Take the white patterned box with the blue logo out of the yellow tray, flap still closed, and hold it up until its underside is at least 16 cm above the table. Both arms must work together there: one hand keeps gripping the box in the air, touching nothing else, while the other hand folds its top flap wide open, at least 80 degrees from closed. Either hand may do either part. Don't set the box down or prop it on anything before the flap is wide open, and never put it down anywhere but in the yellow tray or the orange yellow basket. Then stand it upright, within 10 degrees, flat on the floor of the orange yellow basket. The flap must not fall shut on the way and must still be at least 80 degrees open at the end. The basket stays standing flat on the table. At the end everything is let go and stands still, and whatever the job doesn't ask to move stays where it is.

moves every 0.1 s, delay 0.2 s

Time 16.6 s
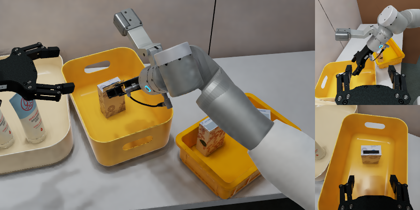C546 R482649410460569560583500555071e568628322 L462602370585526546542521411072e389631279

hold
hold
hold
hold
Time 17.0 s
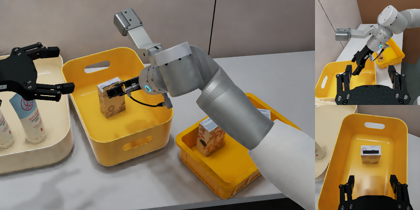C546 R482649410460569560584500555071e568628322 L462602370585526546542521411072e389631279

hold
hold
hold
hold
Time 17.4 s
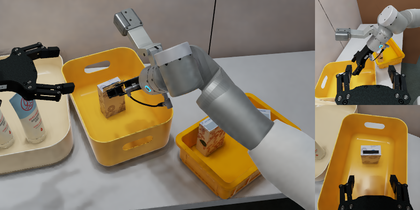C546 R482649410460569560584500555071e568628322 L462602370585526546542521411072e389631279

done
